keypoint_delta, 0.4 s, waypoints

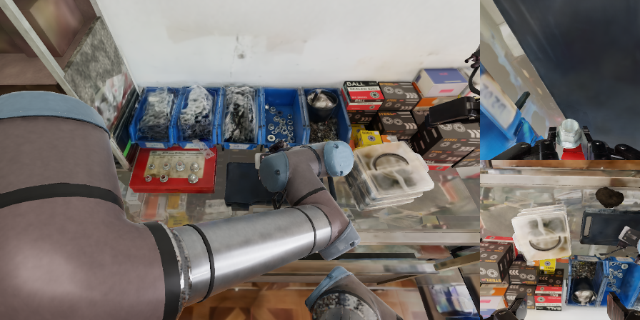R 371 332 291, 2 87 49, -100 2 -1, 87. L 60 670 418, -47 76 46, -44 25 -86, 31. Camera 765, -1 84 54, 100 1 0

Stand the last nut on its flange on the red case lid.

R500500500504500500495500500 L311443489629538499588550448
